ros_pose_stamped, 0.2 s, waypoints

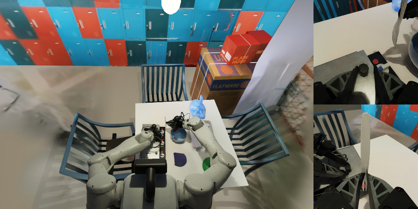R 555 -122 136, 38 75 -53, 89 -45 0, 9. L 535 -44 71, 68 -35 -65, -46 -89 0, 31. Camera -123 -10 1219, 62 -2 -78, -1 -100 2
right_pose: {position: {x: 0.5551, y: -0.1225, z: 0.1361}, orientation: {x: -0.745, y: -0.459, z: -0.412, w: 0.252}}
right_gripper: {position: 0.0087}
left_pose: {position: {x: 0.5348, y: -0.0444, z: 0.0707}, orientation: {x: 0.881, y: -0.215, z: 0.409, w: 0.098}}
left_gripper: {position: 0.0312}

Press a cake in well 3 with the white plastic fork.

right_pose: {position: {x: 0.5550, y: -0.1225, z: 0.1362}, orientation: {x: -0.746, y: -0.459, z: -0.413, w: 0.251}}
right_gripper: {position: 0.0000}
left_pose: {position: {x: 0.5374, y: -0.0443, z: 0.0696}, orientation: {x: 0.881, y: -0.216, z: 0.410, w: 0.098}}
left_gripper: {position: 0.0000}
